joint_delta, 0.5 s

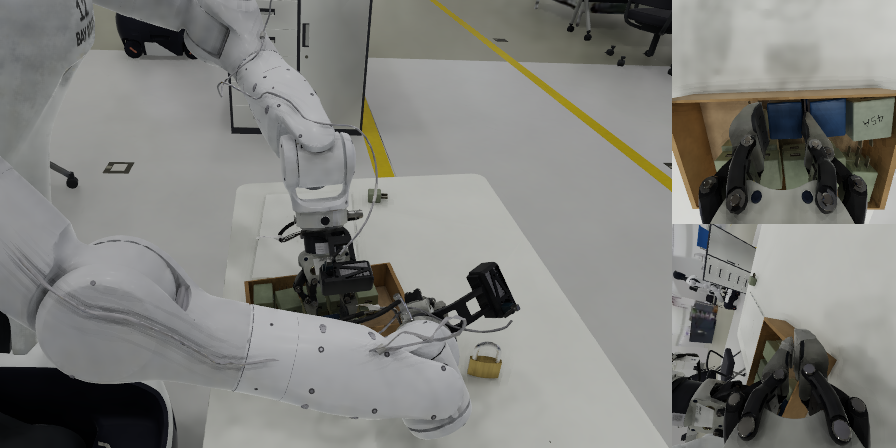R joints -34 -78 75 -32 -19 -39 62, 543 -87 72, 28 88 -39, 38 -48 -79, 0. L joints 6 -82 11 -68 26 -20 -39, 402 -82 50, 4 -43 -90, -100 -9 0, 43. Camera 344 -656 612, 10 83 -55, 99 -12 0

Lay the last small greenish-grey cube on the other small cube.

R497501497502497505503500 L476529486443477514464499
